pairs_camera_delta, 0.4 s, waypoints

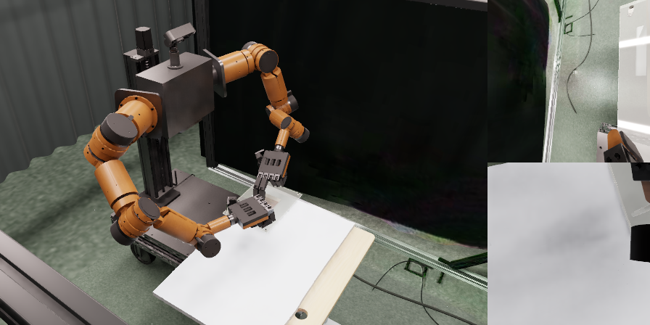R 53 250 1891, 7 64 76, -99 -2 11, 0, tips -102 -86 136, -84 -92 126, -43 -76 100, -37 -90 42, -19 -109 34. L 130 106 2182, 16 53 83, 25 79 -55, 151, tips -95 46 167, -183 203 102, -160 227 99, -37 91 43, -18 109 35. Camera 1351, 0 -83 -56

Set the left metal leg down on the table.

R: position x=-97 y=+27 z=-17 rotation rx=-0.8 ry=+1.9 rz=+2.3 thumb thumb_x=+0 thumb_y=+0 thumb_z=+0 index index_x=+0 index_y=+0 index_z=+0 ring ring_x=+0 ring_y=+0 ring_z=+0 little little_x=+0 little_y=+0 little_z=+0 | L: position x=+0 y=+0 z=+0 thumb thumb_x=+1 thumb_y=+0 thumb_z=+0 index index_x=+0 index_y=+0 index_z=+0 middle middle_x=+0 middle_y=+0 middle_z=+0 ring ring_x=+0 ring_y=+0 ring_z=+0 little little_x=+0 little_y=+0 little_z=+0
